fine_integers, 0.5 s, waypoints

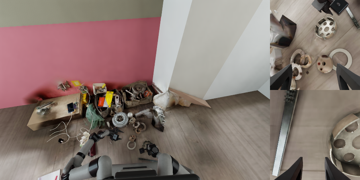R 298 -167 62, -4 -1 -100, 99 12 -4, 29. L 393 102 280, -1 -83 -56, -76 37 -53, 57. Camera -98 11 1354, 71 -5 -71, -7 -100 0
29805,-16681,6210,-20634,-23326,522,2914,39331,10165,28030,10303,-22440,11870,5658

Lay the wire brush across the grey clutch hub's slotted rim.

25421,-14900,4942,-23642,-19512,978,3458,39293,10148,27996,10304,-22422,11847,5684
